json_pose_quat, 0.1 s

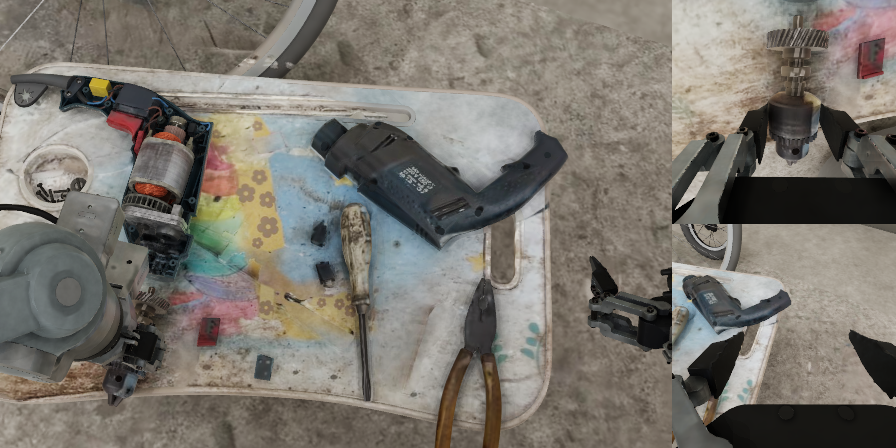R 410 -205 148, 79 13 -60, 15 -99 -1, 92. L 354 272 16, 8 -2 -100, -25 -97 0, 43. Camera 117 71 960, 37 0 -93, -1 -100 0
{"right": {"position": [0.410, -0.205, 0.148], "rotation": [0.039, -0.891, -0.063, -0.448], "gripper": 0.092}, "left": {"position": [0.354, 0.272, 0.016], "rotation": [0.006, 0.991, -0.127, 0.042], "gripper": 0.043}}

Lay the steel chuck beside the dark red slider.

{"left": {"position": [0.356, 0.273, 0.017], "gripper": 0.056}}
